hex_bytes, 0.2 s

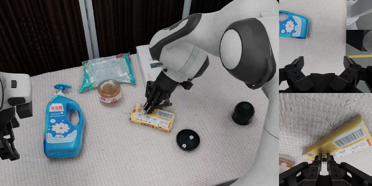R 34 908 654, -50 81 -31, 52 -1 -86, 10. L -300 653 374, 2 100 -3, 25 -3 -97, 85. Camera 949, 0 78 62, 100 0 0

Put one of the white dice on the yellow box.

800800800800800800FFF800800800800800800003
